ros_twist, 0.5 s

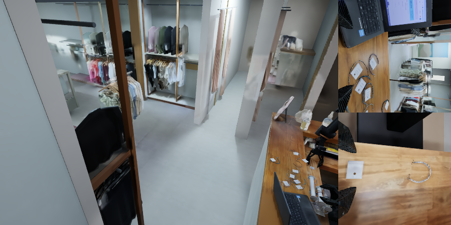R 156 -339 17, 1 50 -87, 100 -1 0, 64. L 266 234 265, 96 -11 -27, -11 -99 1, 95. Camera 736 1423 1361, 40 -76 -51, -88 -47 0

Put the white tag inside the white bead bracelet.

right_twist: {linear: {x: 0.000, y: 0.005, z: -0.012}, angular: {x: 0.00, y: -0.01, z: -0.01}}
right_gripper: {position: 0.027}
left_twist: {linear: {x: 0.000, y: 0.000, z: 0.000}, angular: {x: 0.00, y: 0.00, z: 0.00}}
left_gripper: {position: 0.095}
